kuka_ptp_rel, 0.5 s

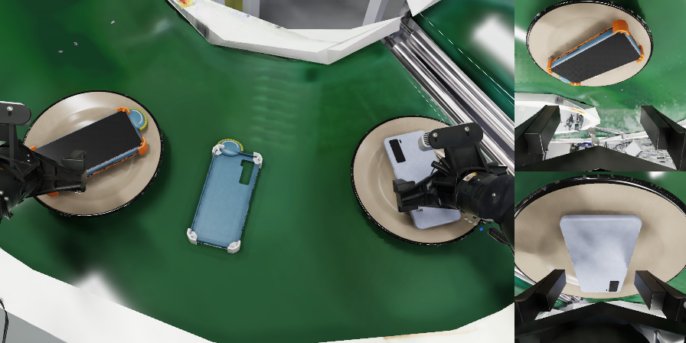R joints 3 100 -55 24 25 -38, 394 -231 79, 46 19 -87, -38 93 0, 83. L joints 4 63 -45 -2 37 3, 295 317 191, 68 3 -74, -4 100 0, 83. Camera 11 8 871, 41 3 -91, 14 -99 3

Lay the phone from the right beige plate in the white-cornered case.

R: PTP_REL {A1 -0.01, A2 1.25, A3 1.23, A4 2.42, A5 -2.23, A6 -2.65}
R: GRIP(83.8)
L: GRIP(83.8)
